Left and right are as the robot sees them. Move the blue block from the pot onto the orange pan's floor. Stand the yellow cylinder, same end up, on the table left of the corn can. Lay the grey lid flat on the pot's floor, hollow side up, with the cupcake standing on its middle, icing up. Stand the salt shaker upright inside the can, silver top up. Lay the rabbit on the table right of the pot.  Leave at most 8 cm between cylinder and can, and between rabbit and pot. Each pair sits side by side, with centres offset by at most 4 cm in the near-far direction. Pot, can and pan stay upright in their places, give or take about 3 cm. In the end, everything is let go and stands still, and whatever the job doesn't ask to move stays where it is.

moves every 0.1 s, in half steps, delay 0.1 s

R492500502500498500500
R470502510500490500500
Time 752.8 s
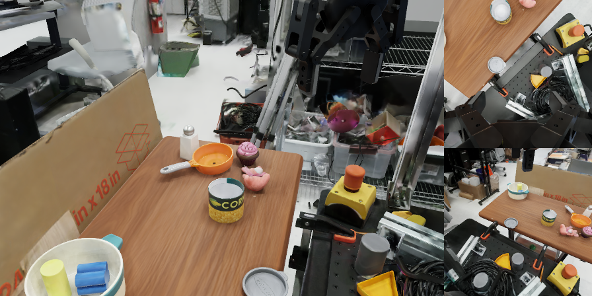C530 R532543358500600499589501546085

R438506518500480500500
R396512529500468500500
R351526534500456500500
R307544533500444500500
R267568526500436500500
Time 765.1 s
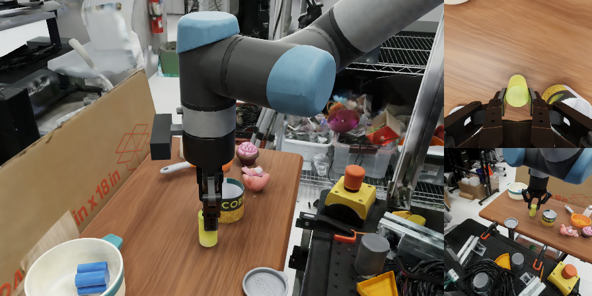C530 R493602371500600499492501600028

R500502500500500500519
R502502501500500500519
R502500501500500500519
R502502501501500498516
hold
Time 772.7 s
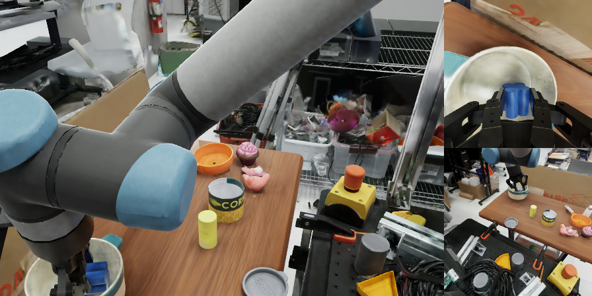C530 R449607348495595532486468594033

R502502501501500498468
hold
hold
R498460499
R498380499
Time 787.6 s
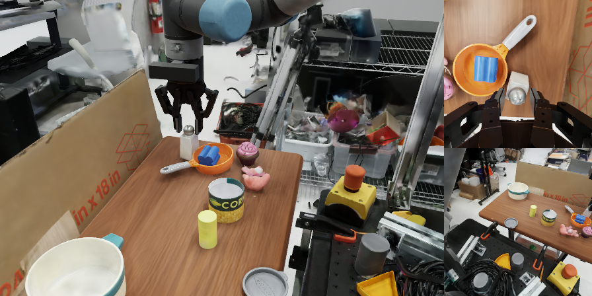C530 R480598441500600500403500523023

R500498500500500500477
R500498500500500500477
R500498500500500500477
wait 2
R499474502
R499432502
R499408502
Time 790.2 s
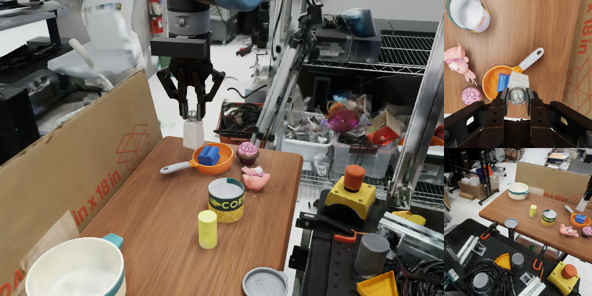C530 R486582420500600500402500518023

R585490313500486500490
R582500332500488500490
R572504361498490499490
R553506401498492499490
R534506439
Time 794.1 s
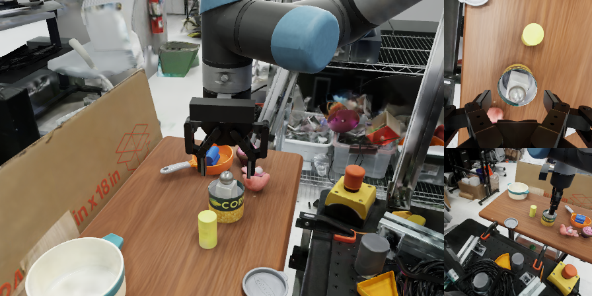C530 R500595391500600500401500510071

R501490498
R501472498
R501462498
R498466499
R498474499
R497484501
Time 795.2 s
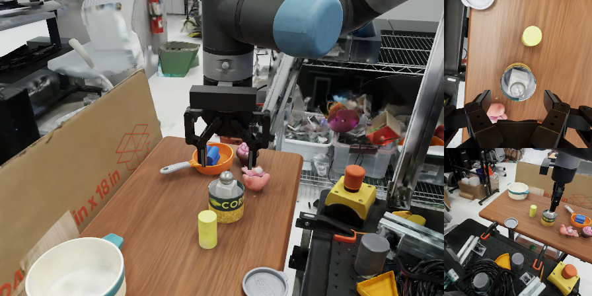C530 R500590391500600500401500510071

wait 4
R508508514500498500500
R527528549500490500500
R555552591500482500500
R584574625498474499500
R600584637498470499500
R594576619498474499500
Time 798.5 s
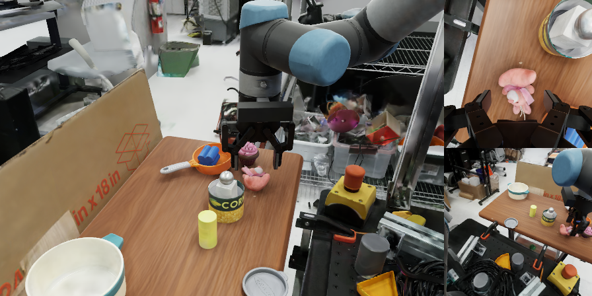C530 R515608413500600500400500496071

R502530497
R502518497
R502510497
R501506498
R501504498
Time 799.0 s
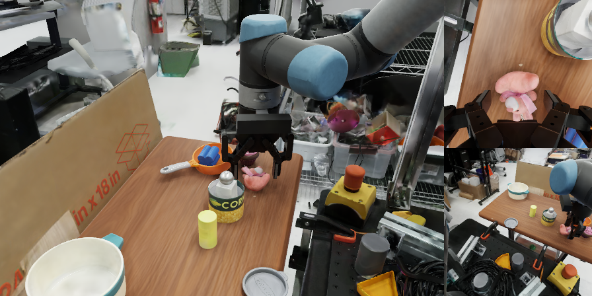C530 R515612413500600500400500496071

hold
hold
hold
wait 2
R500500500500500500460
R500498500500500500460
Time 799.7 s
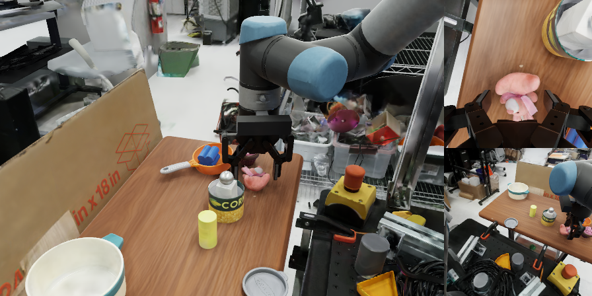C530 R515612413500600499400500496071

R500498500500500500460
hold
R500498500502500501460
R500498500502500501460
R499498502502500501460
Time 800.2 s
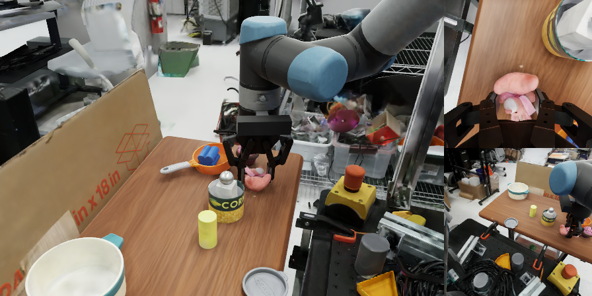C530 R515612413500600499400500496044

R499496502500500500460
R499484502500500500460
R499474502
R499462502
R499454502
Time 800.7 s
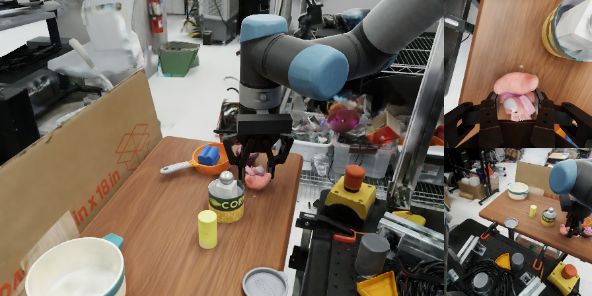C530 R515610413500600499400500496043

R499450502
R499448502
R499456502
R498456503
R498456503
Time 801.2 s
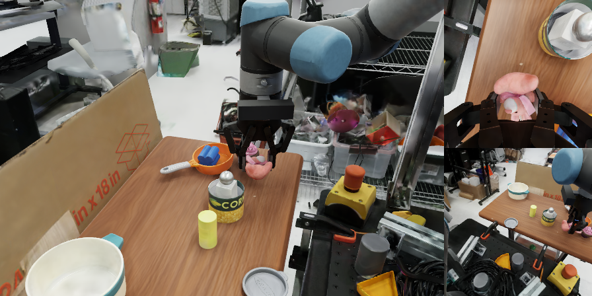C530 R516604413500600499400500496043

R498454503
R498450503
R499448502
R499448502
R499456502
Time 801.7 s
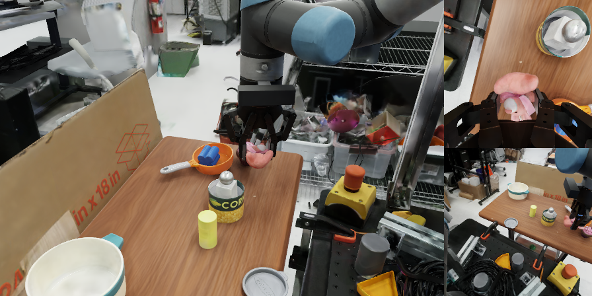C530 R515597413500600499400500496042

R498456503
R498456503
R498452503
R498450503
R499448502
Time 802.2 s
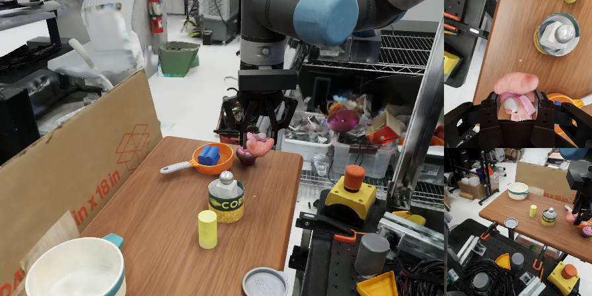C530 R515590413500600499400500496042

R499448502
R499456502
R499468502
R499478502
R498488503
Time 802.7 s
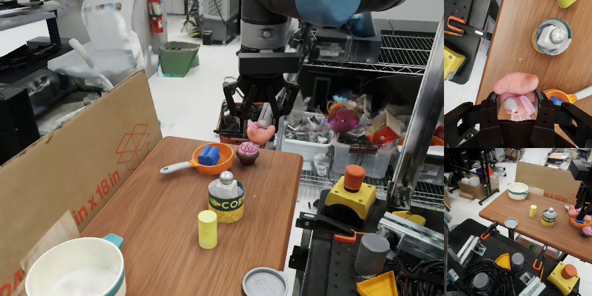C530 R515584413500600499400500496042

R498492503
R498494503
R499496502
R499496502
hold
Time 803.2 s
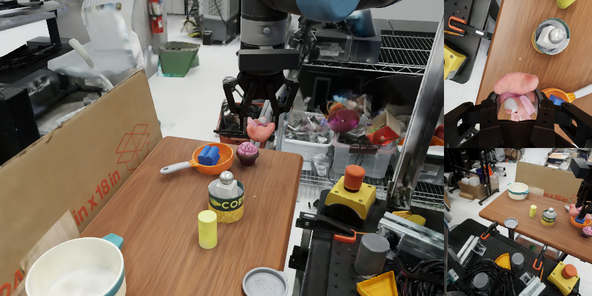C530 R515583413500600500400500496042

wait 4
R475508492
R412528464
R325558418
R247592357
R280584370
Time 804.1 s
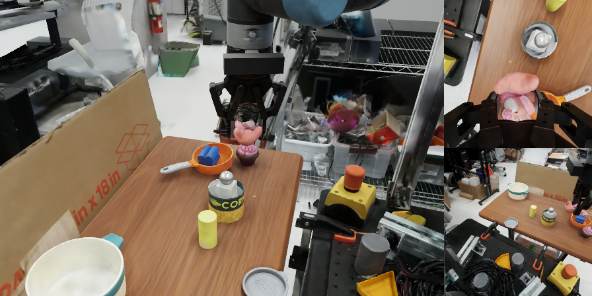C530 R502587408500600500400500496042

R337566395
R326580363
R322592334
R352580357
R375574366
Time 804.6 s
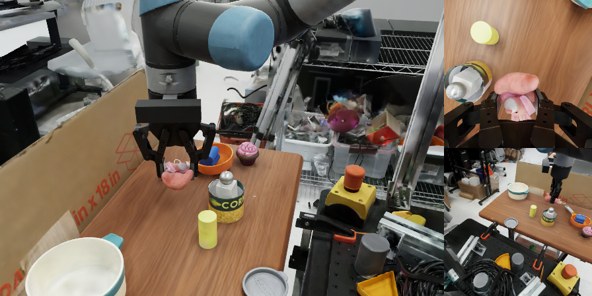C530 R473598387500600500400500496042

R420552408
R452534443
R475522468
R488514486
R495510492
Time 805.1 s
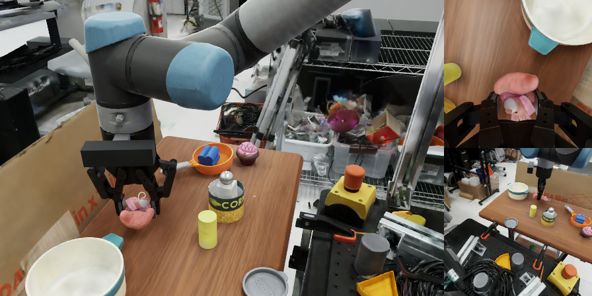C530 R464604376500600500400500496042

R498508496
R499506497
R500506500
hold
hold
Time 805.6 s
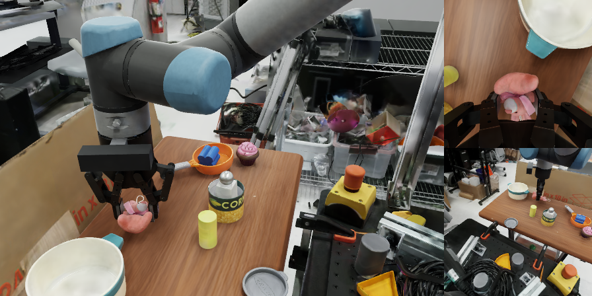C530 R463605375500600500400500496042

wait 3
R500512500
R500536500
R502550501
R503546499
R503534499
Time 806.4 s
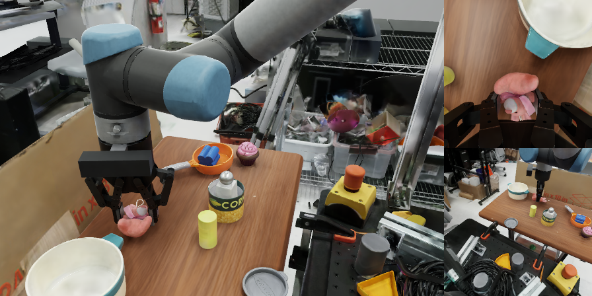C530 R463609375500600500400500496042

R503520499
R503512499
R503506499
R504506498
R504504498
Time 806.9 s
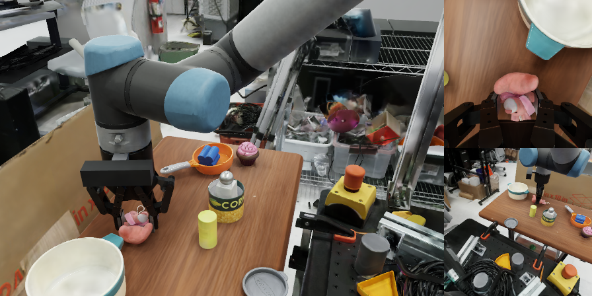C530 R463611375500600500400500496042

R503502499
hold
hold
hold
R500500500500500500520
R500498500500500500520
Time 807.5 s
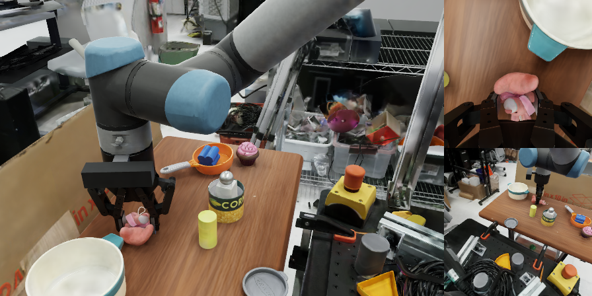C530 R463611375500600500400500496042

R500498500500500500520
R500498500500500500520
R500498500500500500518
hold
hold
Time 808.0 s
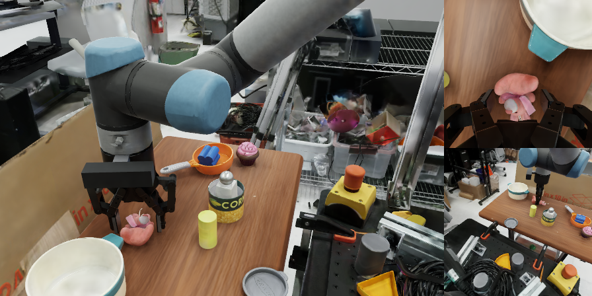C530 R463611375500600500400500496062

hold
R499464502
R498400503
R499366502
R499380502
R499412502
R499446502
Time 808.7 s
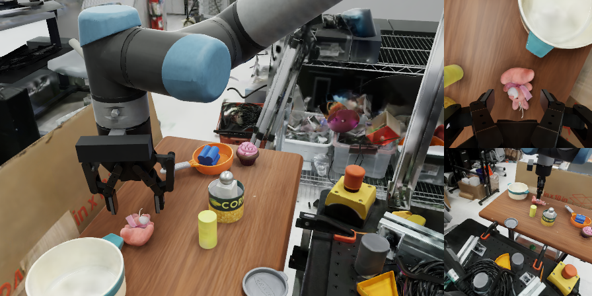C530 R463598375501600499400501496062

R497470501
R497486501
hold
R497504501
R498508499
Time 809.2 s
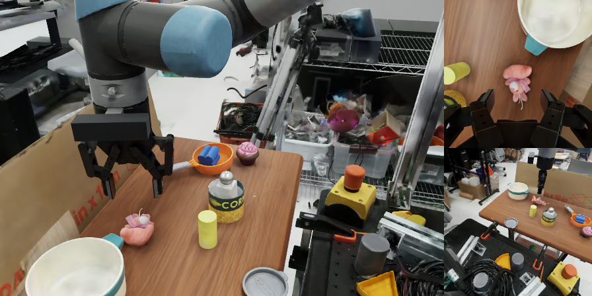C530 R463593375500600500400500496062

R500510500
R500510500
R501510498
R501510498
R504508498
